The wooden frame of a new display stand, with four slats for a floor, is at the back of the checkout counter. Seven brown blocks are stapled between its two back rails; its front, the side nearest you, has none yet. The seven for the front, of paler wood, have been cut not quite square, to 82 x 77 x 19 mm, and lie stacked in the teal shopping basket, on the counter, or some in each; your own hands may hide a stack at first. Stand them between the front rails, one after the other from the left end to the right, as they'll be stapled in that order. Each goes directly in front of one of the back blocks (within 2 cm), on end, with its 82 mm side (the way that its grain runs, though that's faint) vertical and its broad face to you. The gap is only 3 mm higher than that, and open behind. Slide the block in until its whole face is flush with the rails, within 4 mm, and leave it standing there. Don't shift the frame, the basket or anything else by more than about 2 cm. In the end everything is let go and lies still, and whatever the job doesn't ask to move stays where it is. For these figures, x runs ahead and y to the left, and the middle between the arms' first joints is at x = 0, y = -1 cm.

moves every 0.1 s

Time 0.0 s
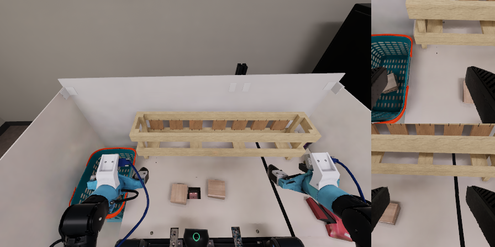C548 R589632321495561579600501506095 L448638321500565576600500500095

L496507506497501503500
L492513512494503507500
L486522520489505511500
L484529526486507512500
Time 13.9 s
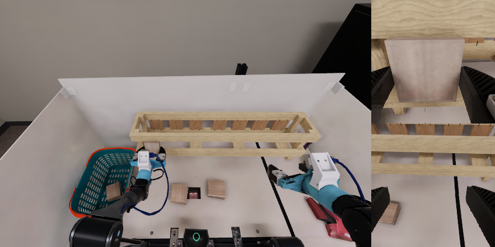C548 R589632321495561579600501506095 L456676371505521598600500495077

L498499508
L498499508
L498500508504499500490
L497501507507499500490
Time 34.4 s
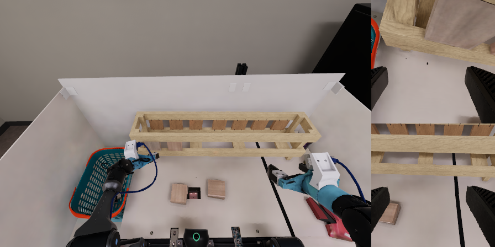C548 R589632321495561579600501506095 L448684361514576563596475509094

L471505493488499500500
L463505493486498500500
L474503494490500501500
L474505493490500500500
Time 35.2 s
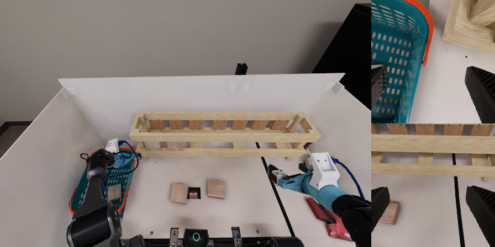C548 R589632321495561579600501506095 L425688358508588546596480521094

L472511492489500500500
L466513492487500500500
L475510492490500500500
L477513491490500500500
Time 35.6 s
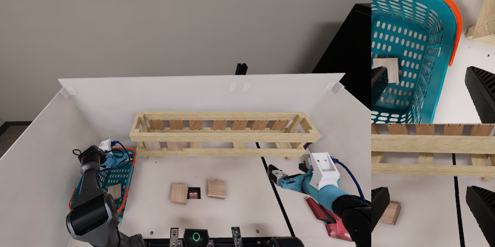C548 R589632321495561579600501506095 L414692356506593537595484526094

L475517490489500500500
L470521490487500501500
L478515491490501500500
L480518491490501500500
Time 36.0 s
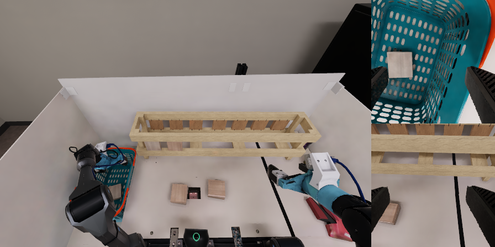C548 R589632321495561579600501506095 L405697354504596527595488528094

L480523491489500501500
L477528490488500501500
L478533488487500501500
L480535486488500501500
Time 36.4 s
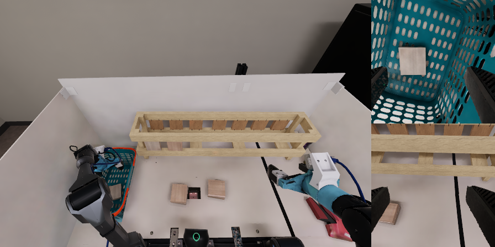C548 R589632321495561579600501506095 L397706352502599516595493529094

L482536486488500501500
L489525491492501501500
L490525491493501501500
L491529490493501502500
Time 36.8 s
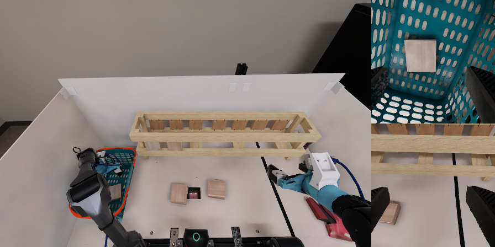C548 R589632321495561579600501506095 L393717348501600505596497529094

L490535488492501501500
L494527489494500501500
L498525488494500500500
L500523489495501499500
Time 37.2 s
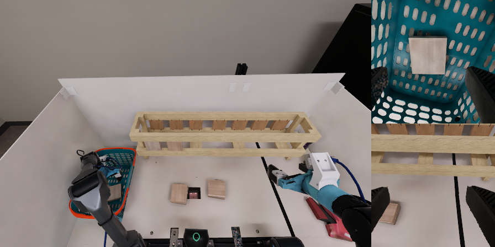C548 R589632321495561579600501506095 L389727345499600498596502528094

L501523489495501499500
L502521489496501499500
L502516490496501499500
L502512492497500499500
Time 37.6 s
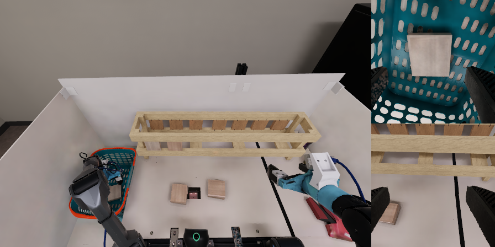C548 R589632321495561579600501506095 L389733342499600495596502527094

L503511493497500498500
L504510494497500498500
L504510494497500498500
L504510494497500498500
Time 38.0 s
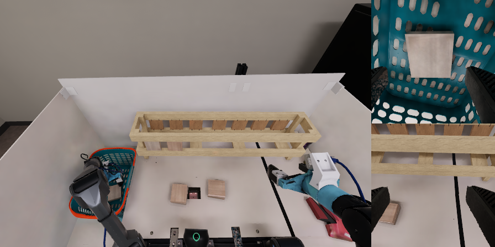C548 R589632321495561579600501506095 L389736341500600493596502526094

L503509494
L503507495
L503504496
L503503495
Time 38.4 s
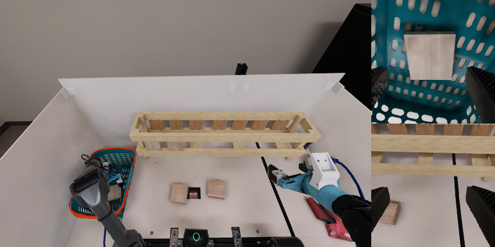C548 R589632321495561579600501506095 L389738341500600492596502526094

L504502495
L504502495
L504501495
L504501496
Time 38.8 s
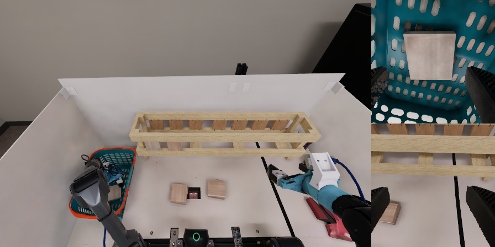C548 R589632321495561579600501506095 L389738341500600492596502526094

L503501496
L503500497
L502500498
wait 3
L501508499498500499500
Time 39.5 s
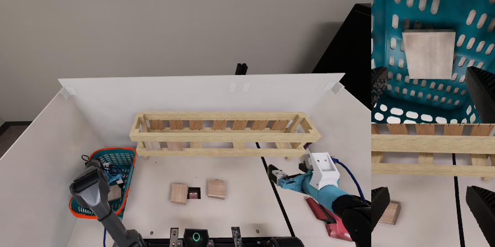C548 R589632321495561579600501506095 L389739340500600492596502526094

L501515498497499498500
L501521498496499497500
L500522499496499498500
L499520501497499498500
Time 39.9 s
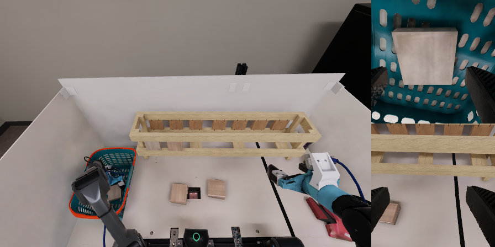C548 R589632321495561579600501506095 L390745339504599487596500527094

L498518501498499498500
L497513502
L498510502499499500500
L498507503
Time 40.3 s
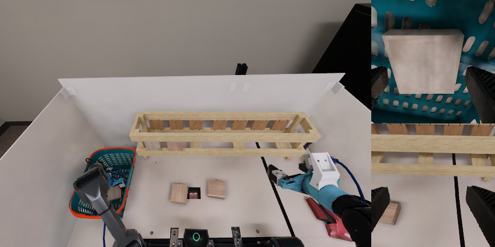C548 R589632321495561579600501506095 L391751338506599484596499528094

L498505505500500500500
L497504505
L497502505
L498501503500500500460
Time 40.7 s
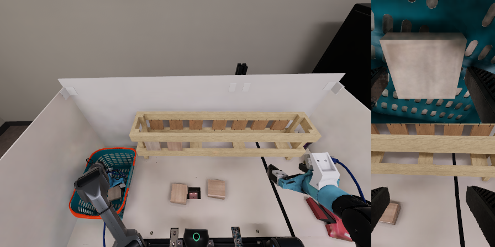C548 R589632321495561579600501506095 L390753338506598484596498528088

L498500503500500500460
L498500503500500500460
L499500503500501500460
L499499503501501501460
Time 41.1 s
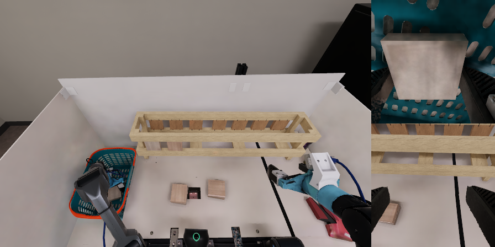C548 R589632321495561579600501506095 L390753338507598483596498528076

L499499503501501501460
L498488504502499502490
L498476505504499503490
L498465513507494504490
L498458520508489505490
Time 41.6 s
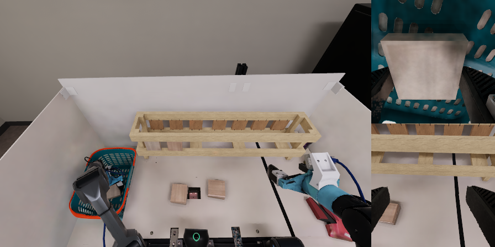C548 R589632321495561579600501506095 L389748340504599486596500529076

L501457528509484504490
L505458532509482502490
L509452538512480501490
L512447541513479500490
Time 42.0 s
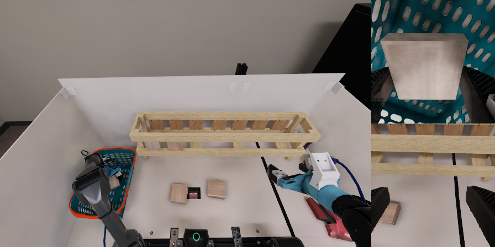C548 R589632321495561579600501506095 L389734350501600497587500549077

L517438537515482500490
L521431533516486500490
L527428520516494501490
L531427510516500502490
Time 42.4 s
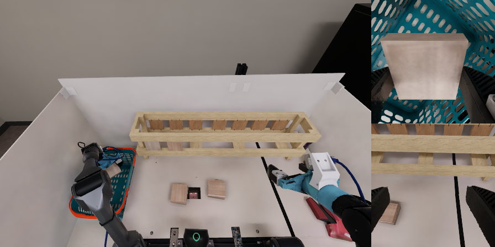C548 R589632321495561579600501506095 L394714359498599513580493559077

L539434499515506503490
L546440493515510504490
L547454493514511503490
L544464496514511502490
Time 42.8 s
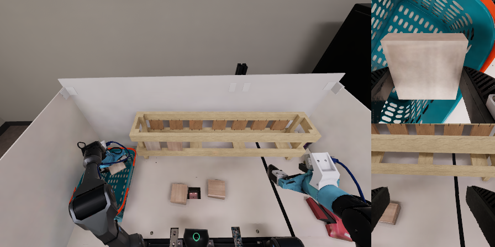C548 R589632321495561579600501506095 L408696356497596527586489550077

L541470499514510502490
L530478501511508501490
L532481502511507501490
L536482502511507500490
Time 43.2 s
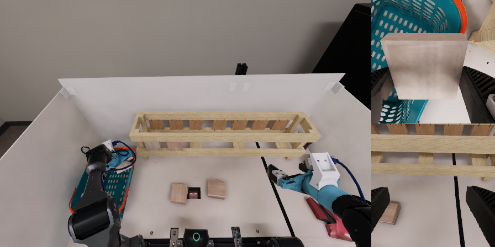C548 R589632321495561579600501506095 L418690355499593536590485541077

L543481501512508499490
L534483502511506499490
L534484502511506498490
L537485502512506497490
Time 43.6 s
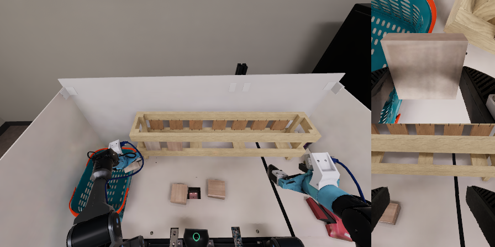C548 R589632321495561579600501506095 L430687354503590544593481533077

L544485501513507496490
L535486502511505497490
L536487502511505496490
L538486502511505495490
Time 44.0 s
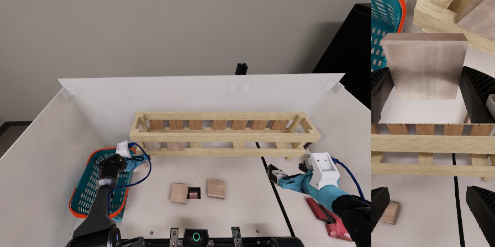C548 R589632321495561579600501506095 L442684354510585551594475524077

L544485501512506494490
L535487501511504495490
L535487501511504494490
L538486501512505494490
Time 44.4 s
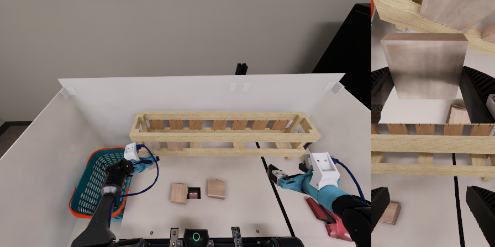C548 R589632321495561579600501506095 L454682353518580557593468516077

L544485501513506493490
L534486502511504494490
L534485502511504493490
L537484502512504493490
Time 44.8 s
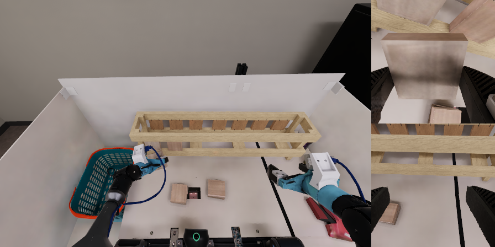C548 R589632321495561579600501506095 L467680353527573563592461507077

L543482501514505492490
L533484502512504494490
L532483504512503494490
L535482506514503495490
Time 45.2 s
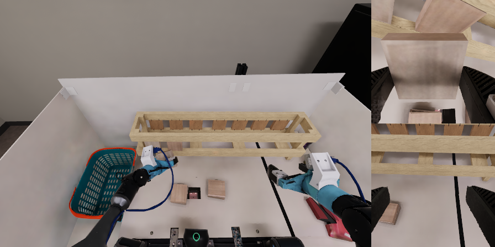C548 R589632321495561579600501506095 L479677353535564568589455496077

L541481507515504494490
L531483506513502495490
L529486509513501498490
L532489512514500501490
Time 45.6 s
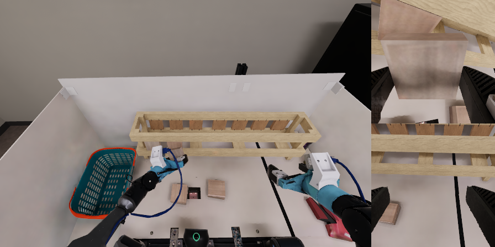C548 R589632321495561579600501506095 L490673354541554574587452486077

L536490514516499502490
L537494515518497507490
L536497516519495511490
L528501514518492516490
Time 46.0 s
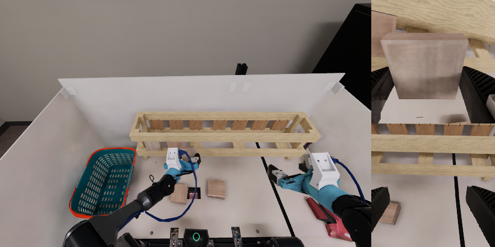C548 R589632321495561579600501506095 L505674359537543582591464478077

L522502511517491519490
L514504506515490520490
L510506503513490521490
L506506501511489521490
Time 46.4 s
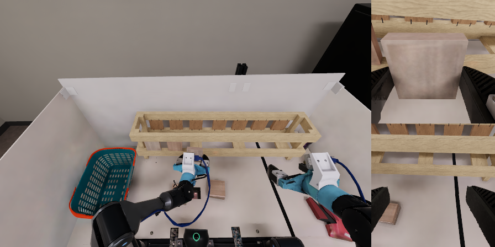C548 R589632321495561579600501506095 L512678360521538590598490481077

L504505501510489520490
L501500507507490513490
L499496513505492506490
L498494515504494501490
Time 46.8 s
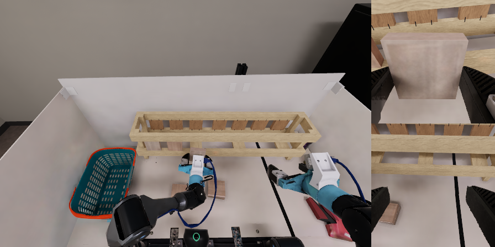C548 R589632321495561579600501506095 L514680362509535593599505488077

L497493515504495500490
L496494513503495500490
L496493510503496500490
L497493510503496499490
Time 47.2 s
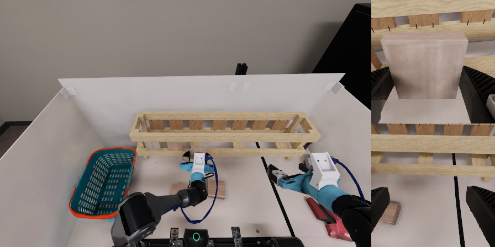C548 R589632321495561579600501506095 L515681365507534594599505491077

L496493510503496499490
L496494511503496499490
L496493510503496499490
L496493507502497499490
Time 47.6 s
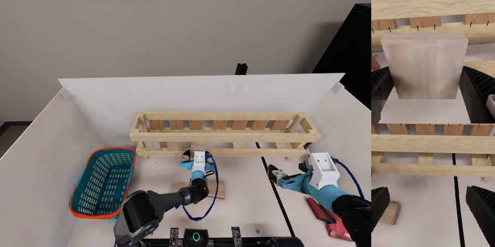C548 R589632321495561579600501506095 L515681368505534594600505493077

L496493504502498500490
L496493503502498500490
L497493502
L497493502502498500490
L497495502
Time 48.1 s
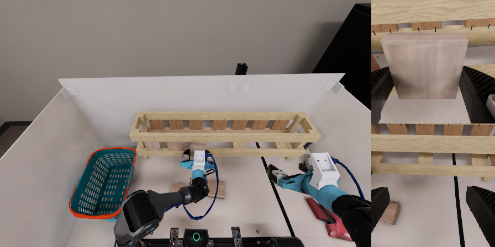C548 R589632321495561579600501506095 L514680369504533594600505494077

L497496501
L498498500
hold
hold
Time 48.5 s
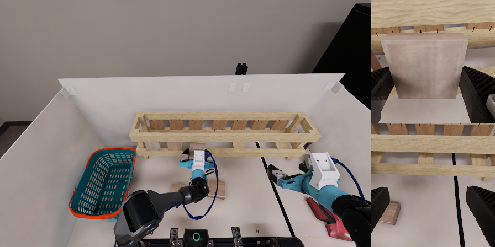C548 R589632321495561579600501506095 L514679369503532595600505495077

hold
L500500502500499498490
L500501504500498497490
L501499504500498497490
L501497504501499497490
L501496503501499497490
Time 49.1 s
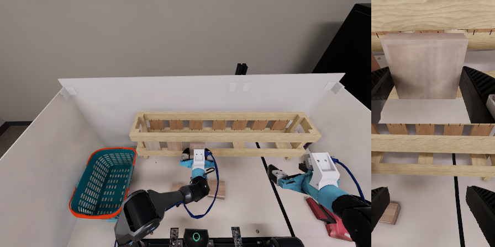C548 R589632321495561579600501506095 L514678370502531595600503497077

L501495503501499497490
L501494504501499497490
L501495505
L501497506
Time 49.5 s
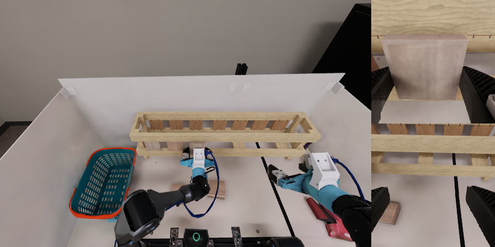C548 R589632321495561579600501506095 L514677370502531595600501498077

L501497507
L501498508501499499490
L502498508
L502500508504500499490
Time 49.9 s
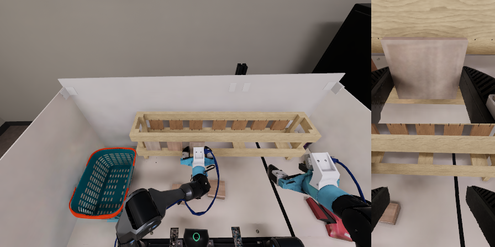C548 R589632321495561579600501506095 L514678372501531595600500499077

L502500508507501499490
L502501508509501499490
L501502507511502500490
L500502505509502500490
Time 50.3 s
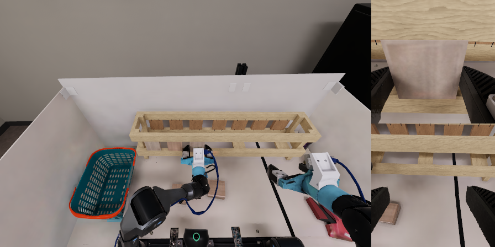C548 R589632321495561579600501506095 L514678375501522598600499499077

L500503503507502500490
L501503502504502500490
L501503501
L501503500
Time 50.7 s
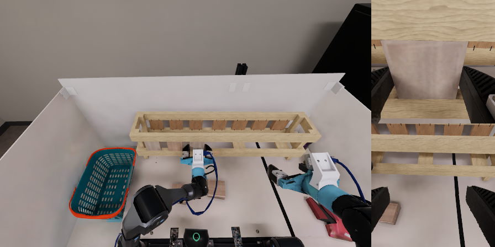C548 R589632321495561579600501506095 L514678376503518598600499497077

L500503499
L500503499
L500503499
hold
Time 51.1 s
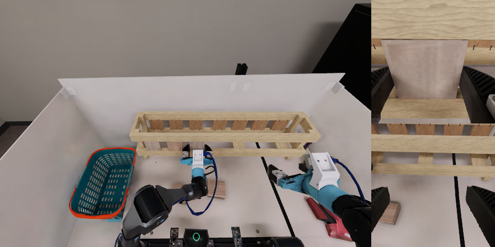C548 R589632321495561579600501506095 L514678376503517598600499497077

hold
hold
hold
L500501500500500500514
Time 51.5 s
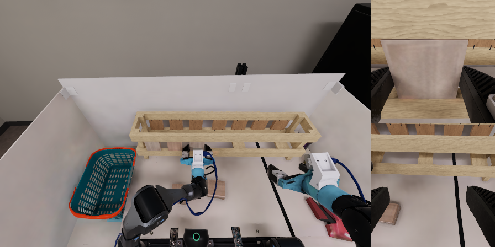C548 R589632321495561579600501506095 L514678375503517599600499497077

L500501500500500500512
L500500500500500500510
hold
L500500491
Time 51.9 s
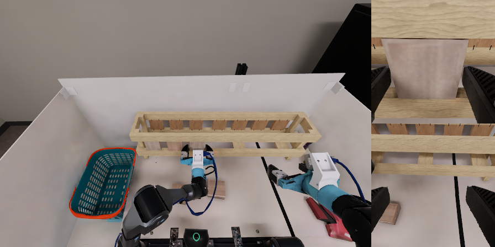C548 R589632321495561579600501506095 L514678376503517599600499497087

L500500481
L496501475497500497500
L493499472493501493500
L488500484489501487500
